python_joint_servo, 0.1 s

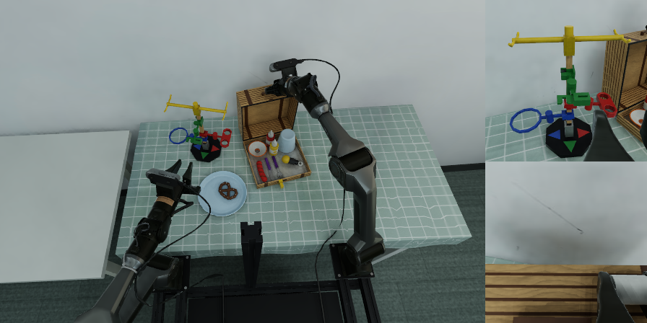R joints 21 123 -121 -10 46 8, 565 -115 250, 75 14 -65, 19 -98 1, 22. L joints -18 42 -18 -4 -10 4, 257 211 259, 94 -31 -14, -32 -95 -5, 29. Camera -155 49 981, 50 -1 -87, -7 -100 -2
right.servo_j([0.370, 2.143, -2.117, -0.169, 0.803, 0.140])
right.gripper.move(0.022)
left.servo_j([-0.308, 0.737, -0.310, -0.071, -0.176, 0.073])
left.gripper.move(0.029)

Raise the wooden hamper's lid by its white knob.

right.servo_j([0.364, 2.170, -2.168, -0.152, 0.825, 0.127])
right.gripper.move(0.000)
left.gripper.move(0.030)
